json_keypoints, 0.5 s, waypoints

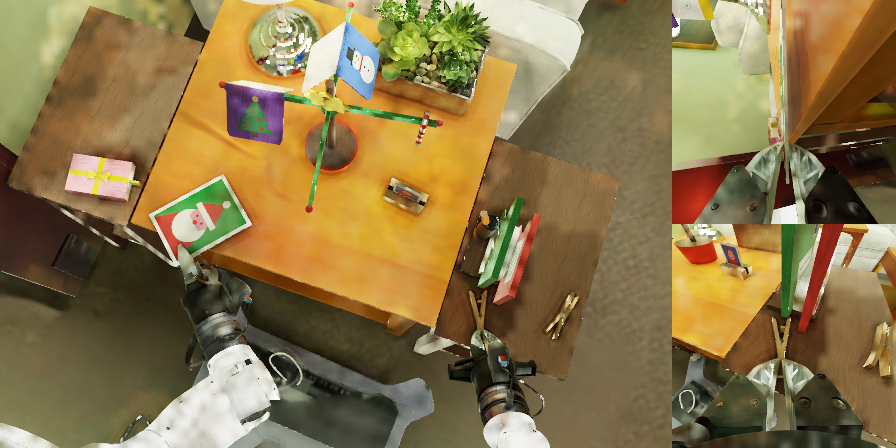R 406 -268 14, 64 30 -71, 42 -91 0, 9. L 335 298 15, 63 75 -22, -14 -17 -98, 5. Camera 224 -60 1336, 20 9 -98, 39 -92 0
{"right": {"points": [329.8, -303.9, 98.7, 400.5, -255.3, 13.6, 412.4, -281.2, 13.5]}, "left": {"points": [259.9, 207.9, 41.8, 333.4, 295.5, 3.2, 337.0, 299.7, 27.8]}}

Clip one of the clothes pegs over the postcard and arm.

{"right": {"points": [316.7, -309.2, 133.4, 389.3, -264.3, 48.5, 397.7, -282.5, 48.5]}, "left": {"points": [256.0, 211.1, 64.5, 339.7, 291.6, 32.5, 342.4, 294.1, 52.2]}}
